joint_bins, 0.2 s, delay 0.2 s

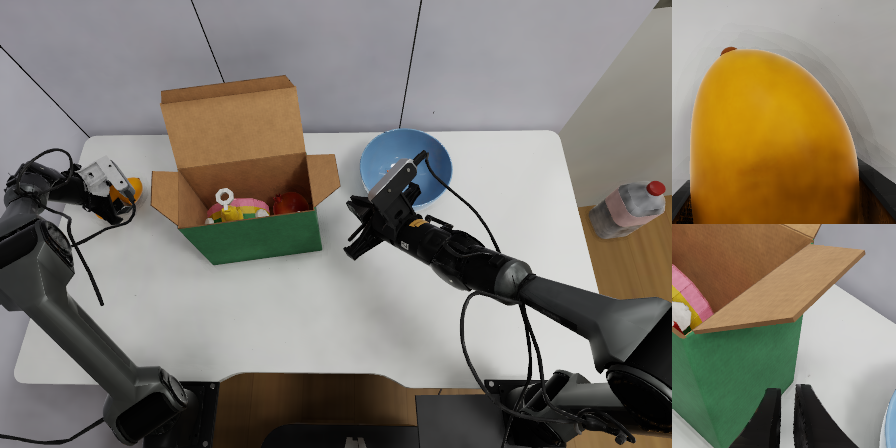R joints 40 89 -44 -12 -14 7, 325 -15 214, 63 62 -46, 71 -70 3, 8. L joints 35 134 -98 -27 48 102, 447 529 32, 35 -15 -93, -74 -65 -17, 62. Camera 1 -3 862, 41 3 -91, 0 -100 -4

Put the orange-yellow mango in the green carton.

126 139 123 130 112 126 0 128 128 128 128 128 128 141
